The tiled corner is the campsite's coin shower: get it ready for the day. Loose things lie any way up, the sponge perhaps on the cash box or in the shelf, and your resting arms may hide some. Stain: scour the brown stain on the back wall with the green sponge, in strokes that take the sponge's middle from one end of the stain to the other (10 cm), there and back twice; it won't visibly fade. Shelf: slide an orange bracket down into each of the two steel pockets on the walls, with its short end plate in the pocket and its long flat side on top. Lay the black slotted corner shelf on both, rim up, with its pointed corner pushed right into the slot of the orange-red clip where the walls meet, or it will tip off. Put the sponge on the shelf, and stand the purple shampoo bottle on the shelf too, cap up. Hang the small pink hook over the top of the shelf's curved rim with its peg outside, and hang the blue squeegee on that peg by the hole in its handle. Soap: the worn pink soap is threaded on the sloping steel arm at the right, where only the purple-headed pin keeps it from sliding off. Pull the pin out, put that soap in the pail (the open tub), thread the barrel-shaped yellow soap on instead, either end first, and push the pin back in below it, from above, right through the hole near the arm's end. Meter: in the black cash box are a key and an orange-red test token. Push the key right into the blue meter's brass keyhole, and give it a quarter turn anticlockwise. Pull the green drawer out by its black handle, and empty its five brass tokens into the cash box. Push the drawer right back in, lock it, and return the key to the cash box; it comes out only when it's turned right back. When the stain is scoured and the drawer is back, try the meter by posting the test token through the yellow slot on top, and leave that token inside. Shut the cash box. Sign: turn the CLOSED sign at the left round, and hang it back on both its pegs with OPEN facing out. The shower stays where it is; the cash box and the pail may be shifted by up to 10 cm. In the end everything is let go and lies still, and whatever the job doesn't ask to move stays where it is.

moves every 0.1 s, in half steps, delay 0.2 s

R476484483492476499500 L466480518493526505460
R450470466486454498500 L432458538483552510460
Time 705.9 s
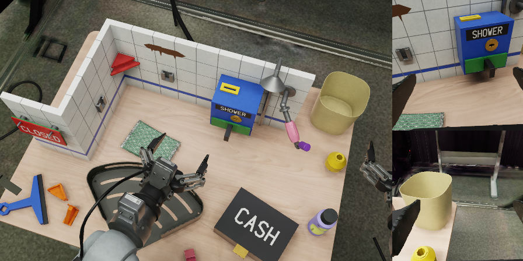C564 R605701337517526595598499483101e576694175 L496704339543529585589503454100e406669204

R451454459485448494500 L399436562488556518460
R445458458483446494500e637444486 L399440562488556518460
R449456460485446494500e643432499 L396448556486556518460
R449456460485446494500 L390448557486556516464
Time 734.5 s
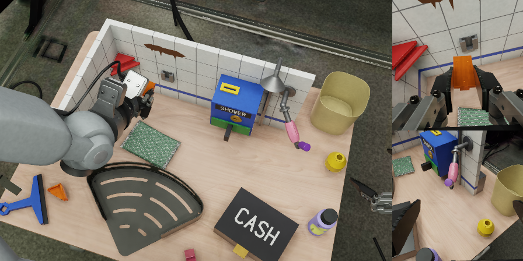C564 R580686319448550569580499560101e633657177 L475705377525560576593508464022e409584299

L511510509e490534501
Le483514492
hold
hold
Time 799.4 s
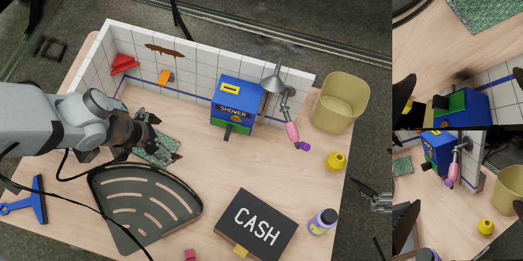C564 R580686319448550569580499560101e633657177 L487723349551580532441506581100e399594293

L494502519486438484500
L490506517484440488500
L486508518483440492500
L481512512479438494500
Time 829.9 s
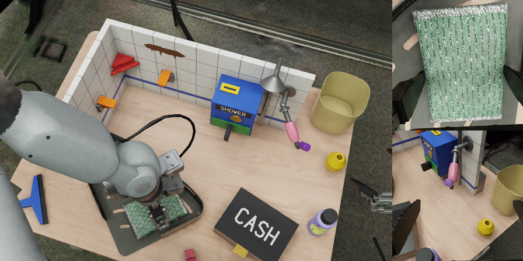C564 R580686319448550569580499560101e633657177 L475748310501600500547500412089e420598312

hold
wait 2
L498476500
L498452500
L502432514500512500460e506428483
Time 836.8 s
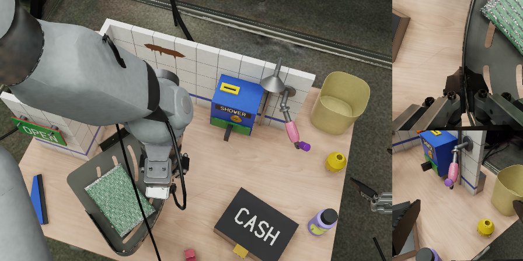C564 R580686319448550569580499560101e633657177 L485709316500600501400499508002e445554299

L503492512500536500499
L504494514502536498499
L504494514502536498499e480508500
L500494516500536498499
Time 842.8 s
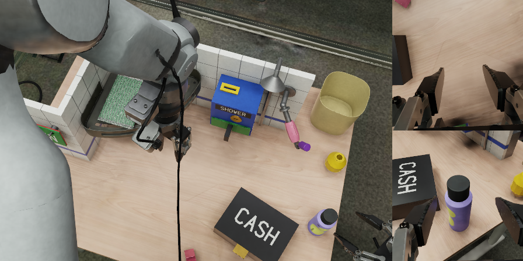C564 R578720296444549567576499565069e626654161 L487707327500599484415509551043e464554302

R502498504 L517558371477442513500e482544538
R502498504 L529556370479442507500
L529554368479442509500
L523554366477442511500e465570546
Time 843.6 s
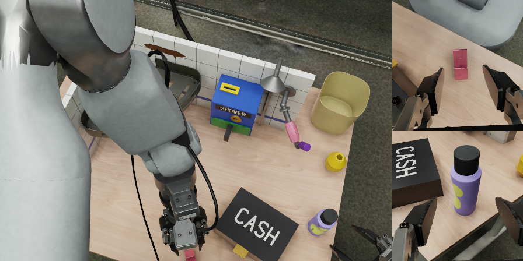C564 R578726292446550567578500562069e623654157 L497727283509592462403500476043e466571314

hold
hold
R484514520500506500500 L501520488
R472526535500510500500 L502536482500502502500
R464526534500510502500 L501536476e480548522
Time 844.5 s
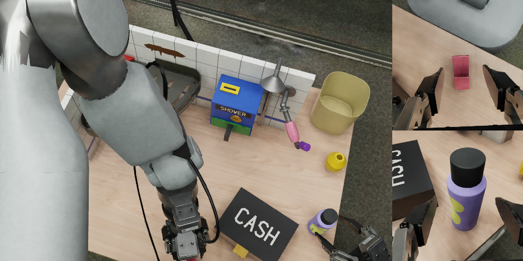C564 R572731301451550571582499557069e618664161 L497735279509592462403499476043e462580318

R495510509 L504510496e479522507
R498506502 L504510496e473522507
R500504498 L505512495
R500504498 L503514494
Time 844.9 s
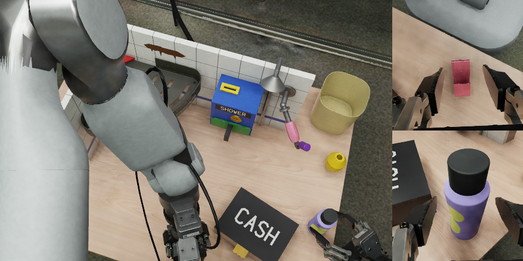C564 R570732303451550572582499557069e617667163 L497738278509592462403499476043e461584320

R500504498 L502514496
R500504498 L503512494
R500504498 L504508496e486516504
R500504498 L504502498e486510502
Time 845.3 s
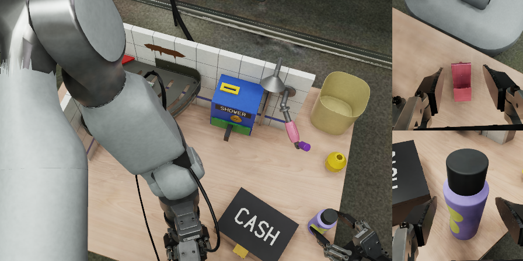C564 R570732303451550572582499557069e617667163 L498740277509592462403499476043e460587321

hold
R498502498500500500460 L502500500500500500460
R498500498500500500460 L500500500500500500460
R500500500500500500460 L502500500500500500468
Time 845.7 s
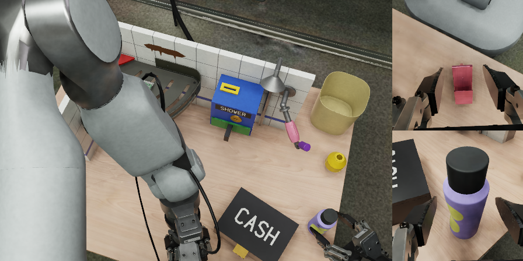C564 R570733303451550571582500557063e617667163 L498741276509592462403500476038e458588321

R500500500500500500460 L502500500500500500480
R500500500500500500460 L500500500500500500480
R500500500500500500460 L500500500500500500480
hold
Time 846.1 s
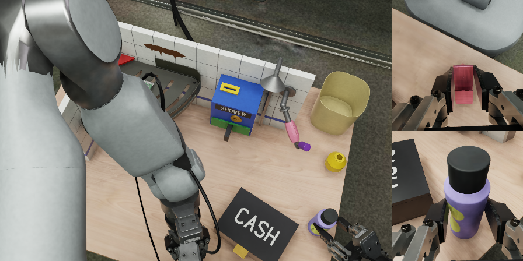C564 R570733303451550571582500557041e617666163 L498741276509592462403500476021e458587321

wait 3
R498470500 L500476500
R496440502 L500452500
R471414524502496504490 L477438509
R445408543505492507490 L453434515
R424402555507488509490 L430438524
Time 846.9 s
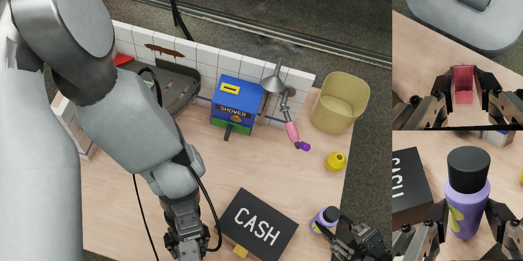C564 R569725304451551570582501557041e619666164 L497733277509592462403500476021e453581318

R414404558507486511490 L418442526e408444452
R410406561507486511490 L411444529e403450445
R410410561505488507490 L415444528
R407416565504488504490 L450468520
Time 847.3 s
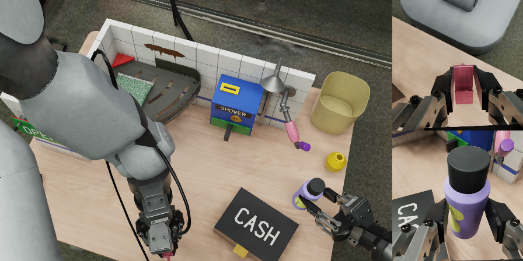C564 R556709314444546569578504562041e619672174 L483723281509592462403500477021e441571311

R405420569506488501490 L485490508
R406432573504490498490 Le483506496
R406442575501492494490e488520636 Le481508496
R404452578501494490490e547454662
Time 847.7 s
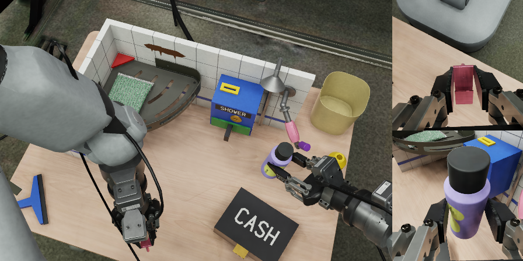C564 R537695327438544564573505568041e616680195 L474717284509592462403500476021e432566304

R402460578501494488490
R406478577500494484490
R403480582501496488490e497424663
R403486584501500492490
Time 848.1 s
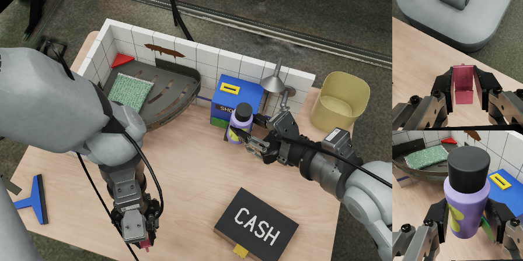C564 R515686345439549562571501570041e619673230 L474717284509592462403500476021e430567303

R407490587504504496490 Le486508498
R407500583502506502490 Le484510498
R409504585500506504490e421486584
R437532566500506504490e450480558
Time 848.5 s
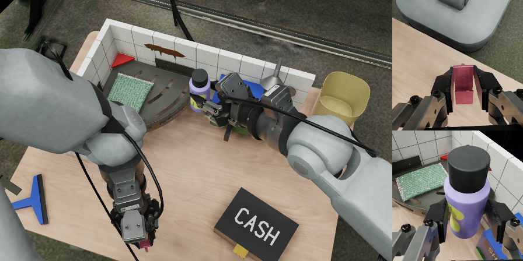C564 R495683362441550564572498569041e610667254 L474717284509592462403500476021e428567303

R467558544
R492580519
R496572502
R498544496e508492501
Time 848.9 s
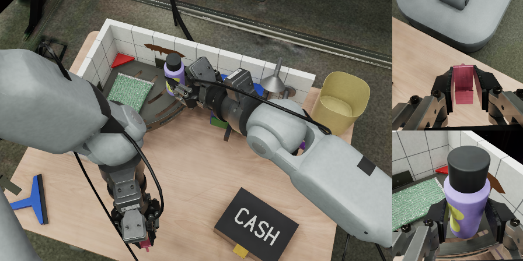C564 R486691372442549566575498567041e601665263 L474717284509592462403500476021e428567303

R496516496e509486507
R502494504
R502496504
R502496502
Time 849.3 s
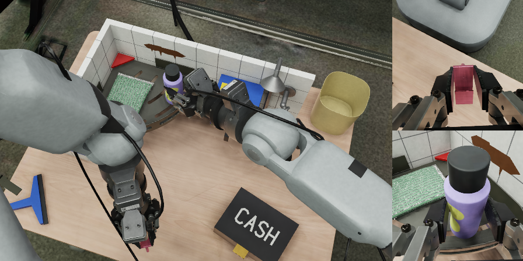C564 R485699371442549565574499567041e601665263 L474717284509592462403500476021e428567303

R502496502
R502496502
R500496502
R500496502
R500496502
R500496502
R500496502
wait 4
R500502500
R500504500
R500508500
R500510498e511480511
R500510498e514474513
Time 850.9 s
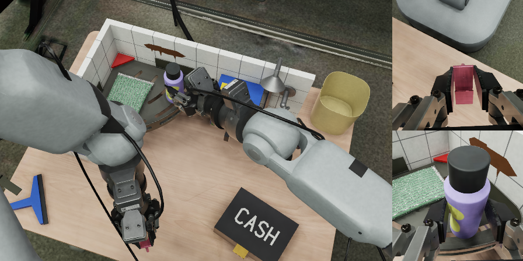C564 R485698372442549565574499567041e601665263 L474717284509592462403500476021e428567303

R504508500
R504510500
R502512500
R502512500e505490505
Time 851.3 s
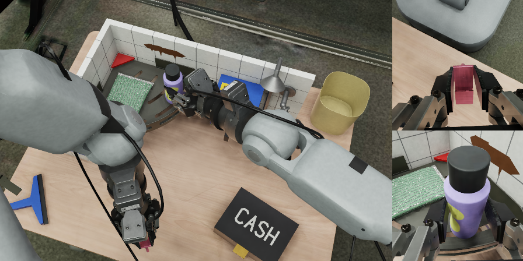C564 R485699372442548565574499567041e602662265 L474717284509592462403500476021e428567303

R504512498e507488505
R500500500500500500490
R500500500
hold
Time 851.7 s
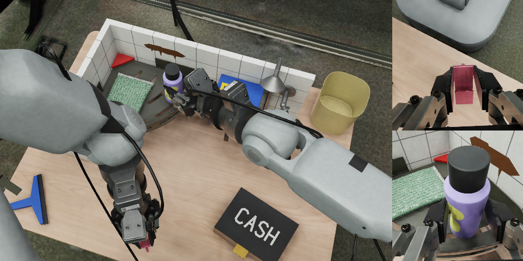C564 R485699372442548566574499567041e602661266 L474717284509592462403500476021e428567303

R500504498
hold
R500502498500500500520
R500502498500500500520
R500502498500500500518
R500504498500500498506
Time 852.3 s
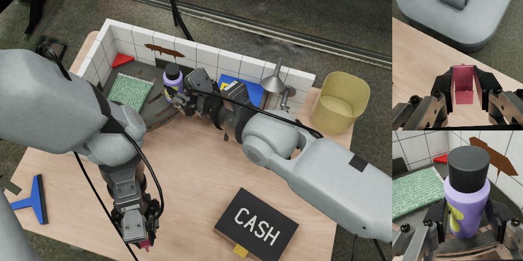C564 R485699372442548566574499567048e603661266 L474717284509592462403500476021e428567303

hold
hold
hold
hold
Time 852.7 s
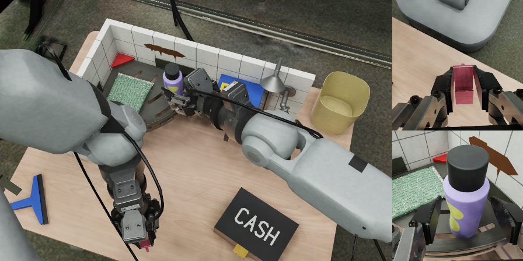C564 R485699372442548566575499567059e604660265 L474717284509592462403500476021e426568302

R516486482 L537492524509504477490
R532474464 L574484546521508455490
R552456444495496513484 L587474554526504447490
R560446427489494525484 L587468552526504447490e395552446
R563446422483492542489 L580462551524504447490
R555448421478488555500e576498407 L580454551524504445490
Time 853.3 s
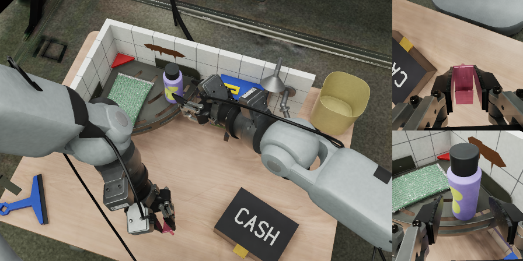C564 R496692362438546563574507567047e614659256 L490713294539589477408537485021e410575294

R564456426474488557500e562500406 L573446554526504447490
R567456432476488557500 L567442553526506449490
R567456432476488557500 L560434549526506449490
R569460434474490557500 L552432548526506449490
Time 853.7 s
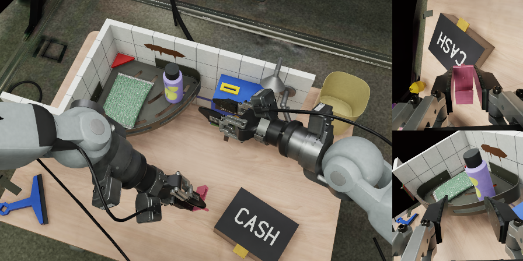C564 R507681345417525550555547569045e628659238 L506702304571570489430571501021e394588284

R571460435474490557500 L542428545528508448490
R569462432474490555500 L533428542530508450490
R569464434474490555500e506516433 L520428536531512454490
R569462432474488557500e501518436 L514428531531516456490
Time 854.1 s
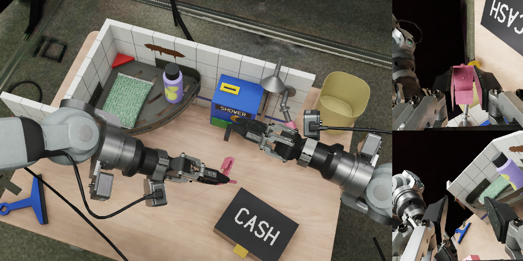C564 R518673332409499541527573562045e633660225 L515689312590544495458589519021e388598280

R542480463486494534500 L503428528534518460490
R517498492497500508500 L494432519536520464490e515512526
R504492500 L496462515520512480490e508510513
R502494500 L497494510505502495490
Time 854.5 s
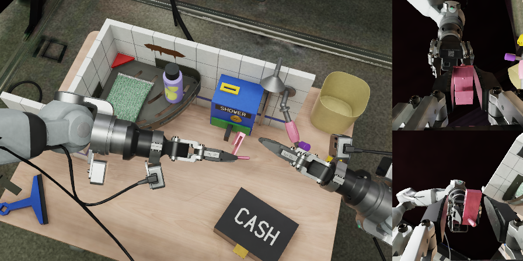C564 R529668322410478537500585552045e634662215 L518670317599511488496587548021e390600284

R502494498
R502494498
R502494498
R502494500
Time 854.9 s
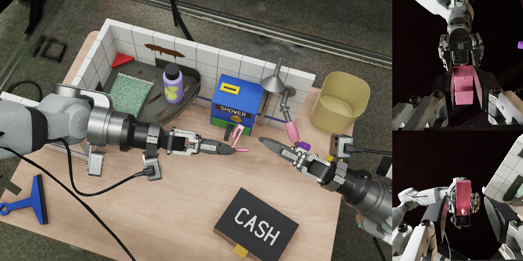C564 R529667322410478537500585552045e634662215 L517669318599509488498586550021e391602285

R502494500
R502496500
R502496500
R502496500
hold
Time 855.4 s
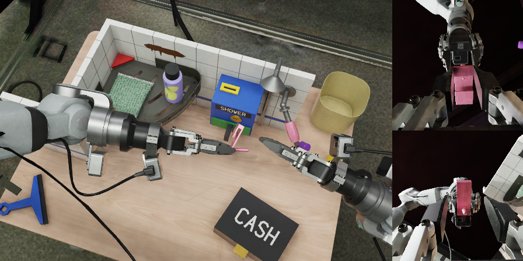C564 R529667322410477537499585552045e634662215 L517669318599509488498586550021e391602285

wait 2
R483494508
R469490514
R466490516
R474492515
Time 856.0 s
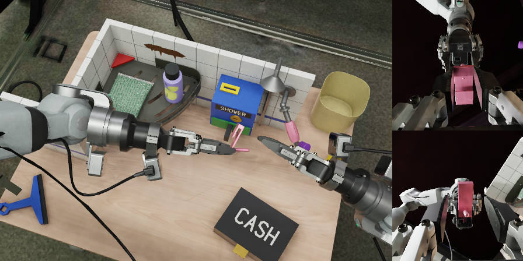C564 R527666323410476536499585553045e633663216 L517669318599509487499586550021e391602285

R483496510
R487498508
R485498508
R483498508
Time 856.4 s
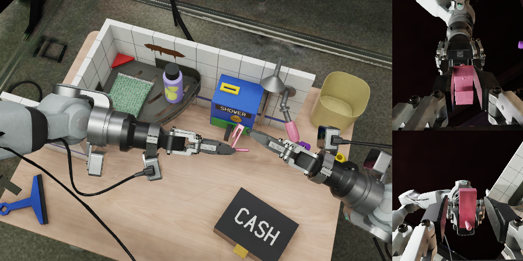C564 R522664325410476536499585553045e631665219 L517669318599509487499586550021e391602285

R485498506
R485500506
R485500506
R489500505
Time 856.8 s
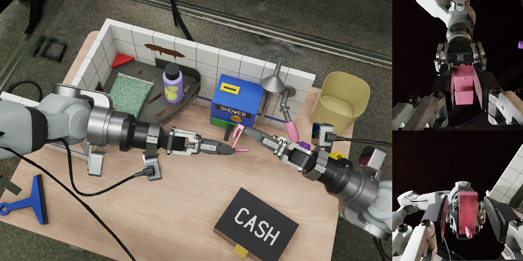C564 R519664326410476536499585553045e630666220 L517669318599509487499586550021e391602285

R494500503498502500460
R498502502498502498460
R498504500500500498467
R498502498500498500479
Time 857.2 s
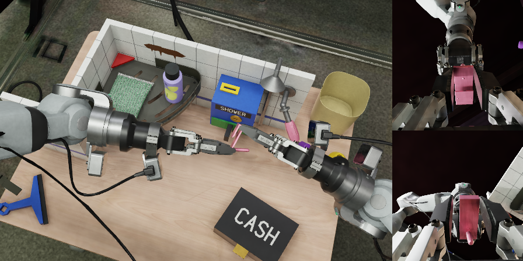C564 R518663327410476537499585553027e629666221 L518669318599509487499586550021e391602285

R498502498500500500479
R498502498500500498479
hold
hold
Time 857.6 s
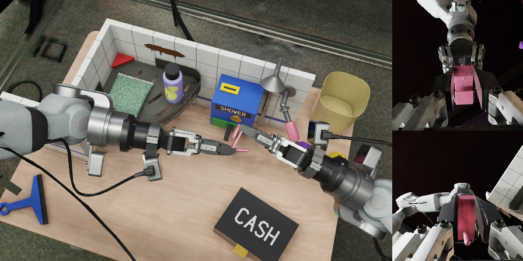C564 R518663327410476537499585553021e629667221 L518669318599509487499586550021e391602285

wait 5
L500500500500500500514
L500500500500500500514
L500500500500500500511
R502500504
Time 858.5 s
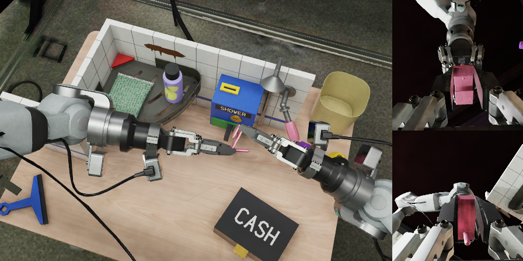C564 R518663327410477537499585553021e630666221 L517669318599509487498586551030e391602285

R502500504
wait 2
L476496503
L448494506
R512508497502502498490 L436478505496496498500
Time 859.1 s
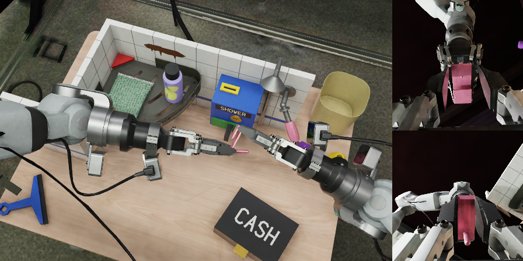C564 R518664327410477537499585553021e630666220 L516669317599509487499586550033e389603282

R523518491505506493490 L437460497494496499500
R487534508516520478490 L447424480489494495500
R442540523524530467490 L458396469485490492500
R418536522528532465490 L460380468484488488500
